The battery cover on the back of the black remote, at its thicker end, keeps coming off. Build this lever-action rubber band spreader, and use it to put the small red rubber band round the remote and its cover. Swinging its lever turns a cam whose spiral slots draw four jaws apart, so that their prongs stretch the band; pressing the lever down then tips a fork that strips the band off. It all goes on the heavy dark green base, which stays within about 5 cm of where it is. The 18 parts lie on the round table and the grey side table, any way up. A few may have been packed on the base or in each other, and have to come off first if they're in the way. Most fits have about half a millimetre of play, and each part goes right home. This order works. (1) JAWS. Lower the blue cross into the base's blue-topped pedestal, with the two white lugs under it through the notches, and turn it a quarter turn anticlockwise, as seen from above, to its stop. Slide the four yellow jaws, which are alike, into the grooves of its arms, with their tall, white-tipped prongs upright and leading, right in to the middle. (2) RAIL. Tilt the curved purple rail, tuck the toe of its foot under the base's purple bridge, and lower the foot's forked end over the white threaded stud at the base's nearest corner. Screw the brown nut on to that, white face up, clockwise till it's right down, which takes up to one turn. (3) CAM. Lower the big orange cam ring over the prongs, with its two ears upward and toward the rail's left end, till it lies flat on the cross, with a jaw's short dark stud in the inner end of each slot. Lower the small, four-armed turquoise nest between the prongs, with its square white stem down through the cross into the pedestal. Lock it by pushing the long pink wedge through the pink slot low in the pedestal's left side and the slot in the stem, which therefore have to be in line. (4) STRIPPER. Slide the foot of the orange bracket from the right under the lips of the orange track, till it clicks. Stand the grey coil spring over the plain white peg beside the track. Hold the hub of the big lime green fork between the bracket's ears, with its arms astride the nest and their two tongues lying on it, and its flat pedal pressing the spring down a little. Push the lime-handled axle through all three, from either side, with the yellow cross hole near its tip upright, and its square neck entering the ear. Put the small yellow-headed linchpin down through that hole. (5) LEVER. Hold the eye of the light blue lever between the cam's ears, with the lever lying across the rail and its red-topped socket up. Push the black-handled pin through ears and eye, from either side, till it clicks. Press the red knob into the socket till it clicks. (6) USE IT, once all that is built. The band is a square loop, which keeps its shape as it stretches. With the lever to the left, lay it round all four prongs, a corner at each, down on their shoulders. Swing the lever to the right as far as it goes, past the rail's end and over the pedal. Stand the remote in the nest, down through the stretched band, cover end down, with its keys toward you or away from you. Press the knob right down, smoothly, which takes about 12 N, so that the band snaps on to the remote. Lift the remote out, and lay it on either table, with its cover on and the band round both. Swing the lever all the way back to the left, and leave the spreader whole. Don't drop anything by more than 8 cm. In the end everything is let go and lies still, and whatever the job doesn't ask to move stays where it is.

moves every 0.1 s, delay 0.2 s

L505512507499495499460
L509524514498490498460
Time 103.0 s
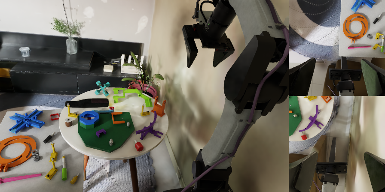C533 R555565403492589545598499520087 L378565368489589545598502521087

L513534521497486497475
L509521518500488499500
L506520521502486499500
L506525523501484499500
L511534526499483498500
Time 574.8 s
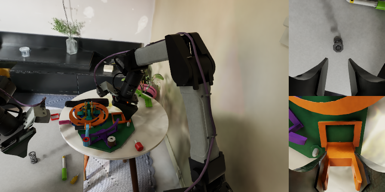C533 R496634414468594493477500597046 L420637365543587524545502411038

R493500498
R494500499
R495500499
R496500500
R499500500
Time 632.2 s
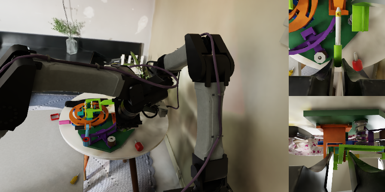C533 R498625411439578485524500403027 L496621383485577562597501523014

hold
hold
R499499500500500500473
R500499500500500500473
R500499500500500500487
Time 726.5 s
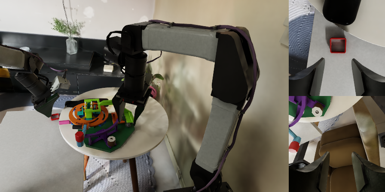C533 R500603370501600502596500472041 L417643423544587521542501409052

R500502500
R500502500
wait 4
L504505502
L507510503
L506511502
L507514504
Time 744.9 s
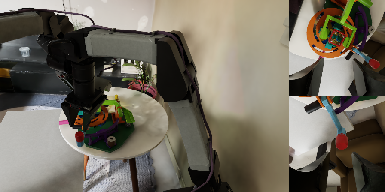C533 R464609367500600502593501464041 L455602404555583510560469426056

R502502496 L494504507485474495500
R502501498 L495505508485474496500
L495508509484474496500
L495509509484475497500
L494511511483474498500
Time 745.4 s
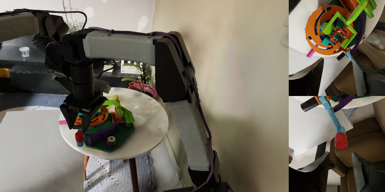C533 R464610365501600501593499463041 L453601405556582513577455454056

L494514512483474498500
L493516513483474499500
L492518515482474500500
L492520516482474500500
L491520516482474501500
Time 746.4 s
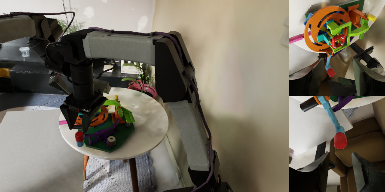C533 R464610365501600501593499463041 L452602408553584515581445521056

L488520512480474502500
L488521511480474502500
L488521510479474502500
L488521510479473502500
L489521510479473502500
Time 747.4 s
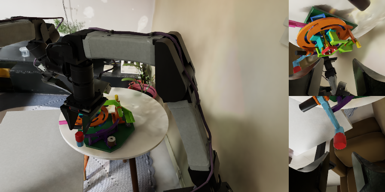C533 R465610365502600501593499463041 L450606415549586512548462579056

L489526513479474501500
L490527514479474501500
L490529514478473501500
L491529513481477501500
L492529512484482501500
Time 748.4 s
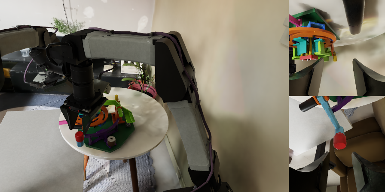C533 R465610365502600501593499463041 L449613423548587508503489599056

L494524511493493501500
L494521509495495502500
L494519507496497502500
L493517505496498502500
L493517504496498502500
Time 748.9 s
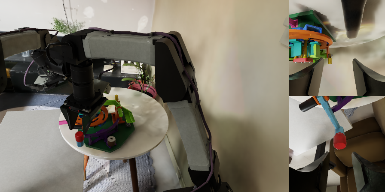C533 R465610365502600501593499463041 L449615425548587508497493600056

L493518504496498502500
L493519502495498502500
L494517501496499502500
L495511500497499502500
L497504499
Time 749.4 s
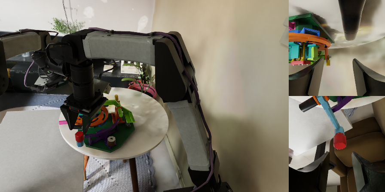C533 R465610365502600501593499463041 L449618426548588507495495600056

L498500499
hold
L499501498
hold
L502507506499497499500
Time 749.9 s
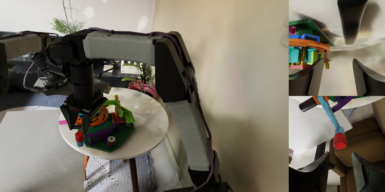C533 R465610365502600501593499463041 L448619426546588506495496600056

L504512511498495498500
L506516515498494498500
L507515516499494498500
L507510515500495497500
L508505514501496497500
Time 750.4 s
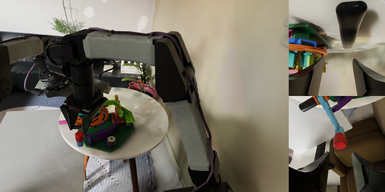C533 R465610365502600501593499463041 L448623428546589505490500600056

L508503514502497497500
L509504512502497497500
L509505511502498497500
L509505511502498497500
L509503511503498497500
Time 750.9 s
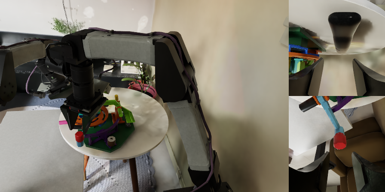C533 R465610365502600501593499463041 L448627432546589506484502599056

L508501509503499497500
L508498508503500497500
L507498506503501497500
L508498505503501497500
L508499503502501497500
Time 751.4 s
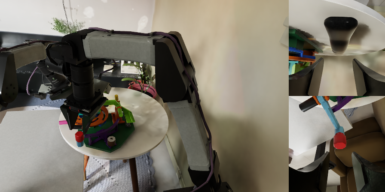C533 R465610365502600501593499463041 L448628433546588507481502598056

L507499503502501497500
L506500502
L505500500
L504502499
L503502498
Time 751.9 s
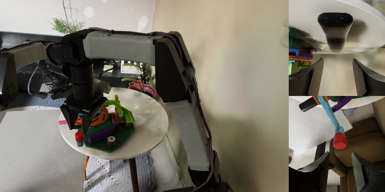C533 R465610365502600501593499463041 L449628435548587509481501598056

L503503497
L502502498
L501501498
hold
hold
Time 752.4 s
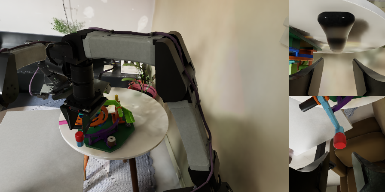C533 R465610365502600501593499463041 L450628435549587508482501598056

hold
R500506501501500500500
R500513501502501500500
R498512502
R494512503502501503500
R491510504503501504500
R492512504504501504500
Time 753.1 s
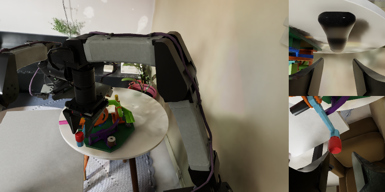C533 R467613364504600499593496463041 L450628434549587508482501598056

R491508504504501504500
R491507505504502504500
R491506505504502504500
R493508504504502503500
R493509504504501503500
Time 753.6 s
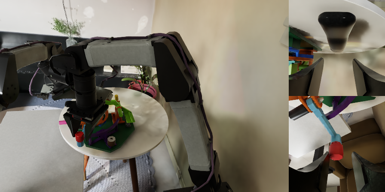C533 R466617364502600500593498463041 L450628434549587508482501598056

R492507505504501503500
R492504505504501503500
R492501505504501502500
R493501504504501502500
R494500504504501501500
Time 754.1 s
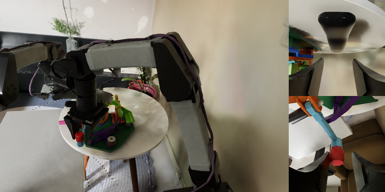C533 R466619364501600501593499462041 L450628434549587508482501598056

R494500504504501502500
R495500503503500501500
R496500502
R498500502
R498500501
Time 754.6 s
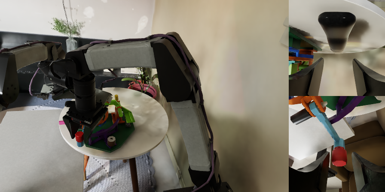C533 R465620365500600503592501462041 L450628434549587508482501598056

hold
hold
R499500500500500500460
R499500500500500500460
R499500500500500501476
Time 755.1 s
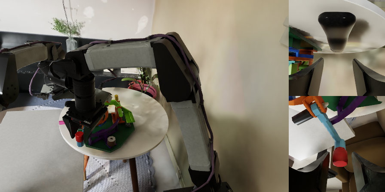C533 R465620365500600504592502462033 L450628434549587508482501598056

R499500500500500501476
R499500500500500500476
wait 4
R511500502
R523500503
R533500506
R539499508
R540499511
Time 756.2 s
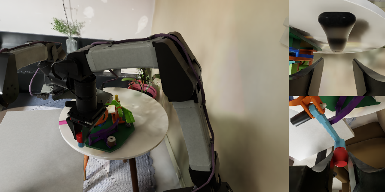C533 R467620365500600505592502461024 L450628434549587508482501598056

R539501513
R537501516499497500490
R536501518499497500490
R534501521499497500490
R534502523499497500490
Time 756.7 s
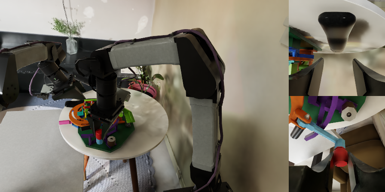C533 R481619370500600505591502459024 L450628434549587508482501598056

R531502525500496501490
R530501527500496501490
R527501529501496501490
R525501530500496501490
R522501532501496501490
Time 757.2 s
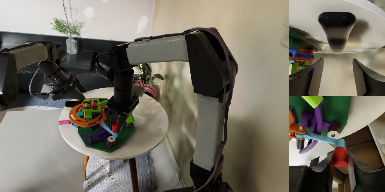C533 R492619378501600504591501459024 L450628434549587508482501598056

R519501533501496501490
R516501535500496501490
R513503537499496500490
R510504536499497500490
R508504534499497500490
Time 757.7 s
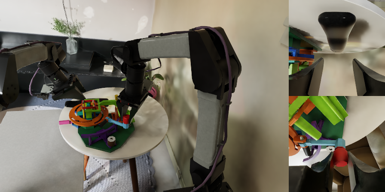C533 R499618388499600505591502459024 L450628434549587508482501598056

R504504523500497501490
R503504520500497501490
R502505518
R501505517
R501505518
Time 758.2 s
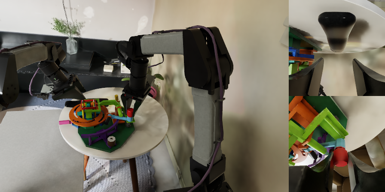C533 R503618398500600504592501461024 L450628434549587508482501598056

R501504517
R501505518
R500505519
R500505518
R500505519
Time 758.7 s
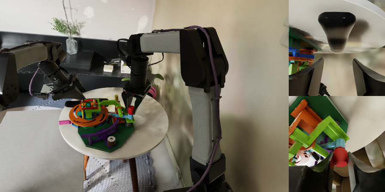C533 R503618402501600503592500461024 L450628434549587508482501598056

R499505518
R499505514
R499506510
R499506509
R499506509
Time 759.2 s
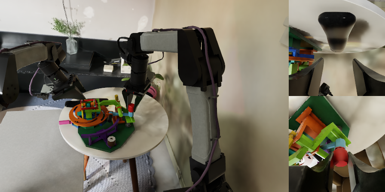C533 R503618405501600504592501461024 L450628434549587508482501598056

R499505509
R499506509
R499505507
R499504505
R499502504
R499502504
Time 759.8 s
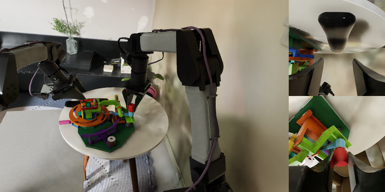C533 R503619406501600503592501462024 L450628434549587508482501598056

R499502504
R499502503
R499502503
R499501502
R499501502
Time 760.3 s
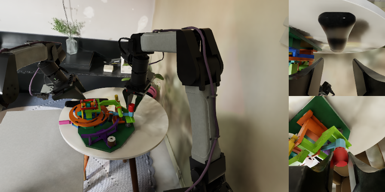C533 R503619407500600503593501462024 L450628434549587508482501598056

R499501501
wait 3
L503506500
L506512500
L508517502
L510515506
L510508508503501500500
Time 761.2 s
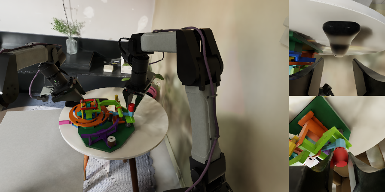C533 R503619407499600503593502462024 L450631433548587506482504598056

L510510507
L510513506
L509517506
L508517506
L508520504
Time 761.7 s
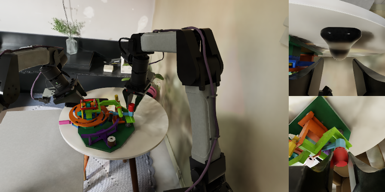C533 R503619407499600503593502462024 L451632434548587507482502598056

L508523503
L509525503
L509527502
L508526501
L507523501
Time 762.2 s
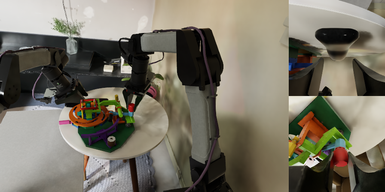C533 R503619407499600503593502462024 L452634435548587508482501598056

L506520501
L506519501
L506518501
L506518501
L505516500
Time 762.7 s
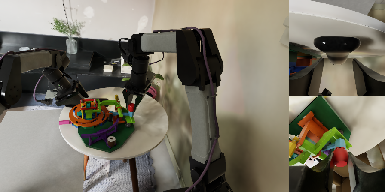C533 R503619407499600503593502462024 L453635435548587508482501598056

L503509501
L501501501
L500498502
L500498501
hold
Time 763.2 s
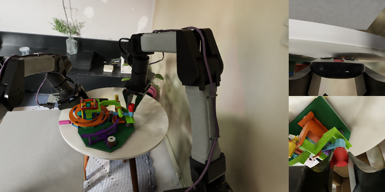C533 R503619407499600503593502462024 L454640435548587507483502598056

hold
L500498500
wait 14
L499499500500500500460
L499499500500500500460
L500499500500500500460
L500499500500500500461
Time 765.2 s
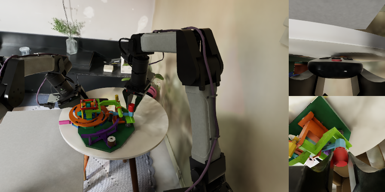C533 R503619407499600503592502462024 L454640435548587507483502598042

L500499500500500500461
L500499500500500500461
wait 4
L498490500
L497482499501499500490
L496472499502499500490
L497463499504500499490
L497450496506501501490
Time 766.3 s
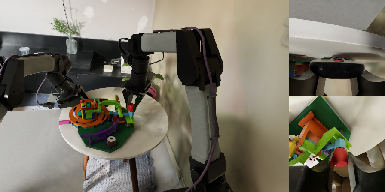C533 R503619407499600503592502462024 L454640435548588506483502598040

L497438494509503502490
L495432490511505505490
L494433485513507507490
L493438481513509509490
L493441478513510510490
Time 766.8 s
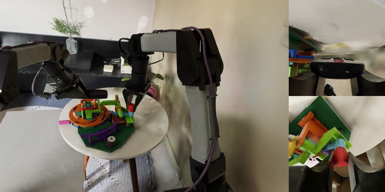C533 R503619407499600503592502462024 L452626434545588512483495598040

L494443479513511512490
L494445478513511513490
L496450478513513515490
L497453480514514517490
L499456482515515519490
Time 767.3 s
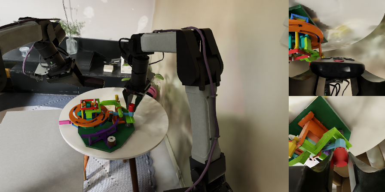C533 R503619407499600503592502462024 L450607428535591520494480598040

L499458484516516520490
L499460485516516520490
L498462487516515520490
L497463488516515521490
L496463489516515521490
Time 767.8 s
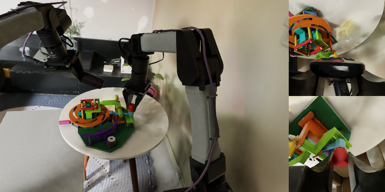C533 R503619407499600503592502462024 L451597421520594526517470594040

L496462489516515521490
L495461489517515521490
L495461490517514521490
L495461490517514521490
L495467491516514522490
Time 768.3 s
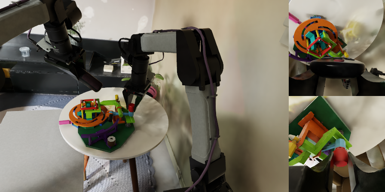C533 R503619407499600503592502462024 L453590415504593536542466584040

L495474493515513522490
L496479496514513521490
L497479500515513520490
L500478505517513519490
L501477506518512518490
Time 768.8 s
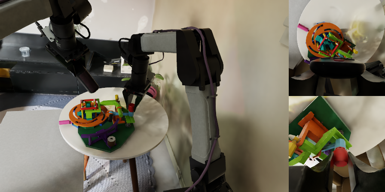C533 R503619407499600503592502462024 L454584410491588546562469572040

L502476508518512518490
L502475509518512517490
L502476510518512517490
L502477510518511516490
L503476510519511516490
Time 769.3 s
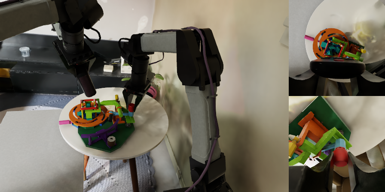C533 R503619407499600503592502462024 L456584407483581556580478556040

L504475511519511515490
L505474511519511515490
L505473511519511514490
L505474511519510514490
L504475510518509513490
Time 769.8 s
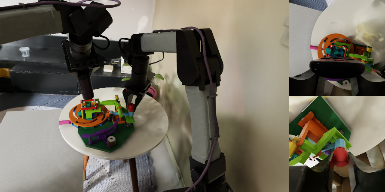C533 R503619407499600503592502462024 L459584406478570568592491538040

L504477511518508511490
L503479511517506509490
L501478510515504506490
L500478511514501502490
L499479510512500500490
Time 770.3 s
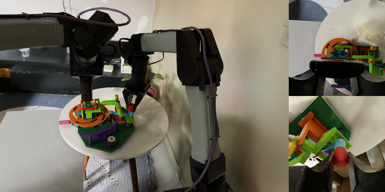C533 R503619407499600503592502462024 L461586406478560577597504524040

L498481508511499499490
L498483507511499498490
L498482506510498498490
L498479507510498498490
L499476507511498498490
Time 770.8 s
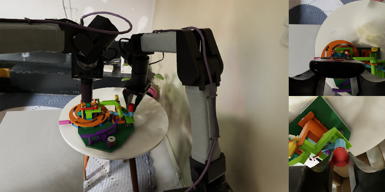C533 R503619407499600503592502462024 L462588407479558579597506522040

L499476507510498498490
L499476507510498498490
L499477506510498498490
L499479506509499498490
L500484504507499498490
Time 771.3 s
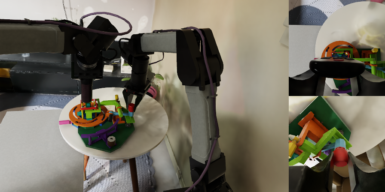C533 R503619407499600503592502462024 L461587407478556580597505523040

L500493503504500499490
L501501502
L501505500
L501503500
L501503500
